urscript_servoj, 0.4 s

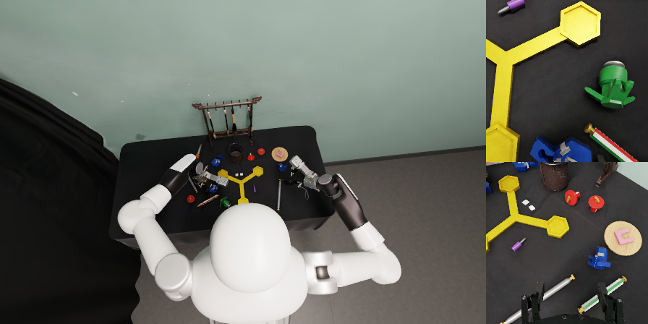R joints 9 66 -13 -111 46 45 28, 447 -237 151, 50 50 -70, 70 -71 0, 70. L joints -76 37 99 -68 -12 4 -66, 452 177 20, -10 -23 -97, -92 39 0, 65. Camera 0 -2 1267, 44 0 -90, -5 -100 -2
servoj([0.1514, 1.1532, -0.2343, -1.9339, 0.7943, 0.7878, 0.4863]) # right
rq_move(0) # right
servoj([-1.3267, 0.6413, 1.7316, -1.1853, -0.2036, 0.0713, -1.1601]) # left
rq_move(18) # left

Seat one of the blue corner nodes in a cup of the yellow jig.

rq_move(241) # left
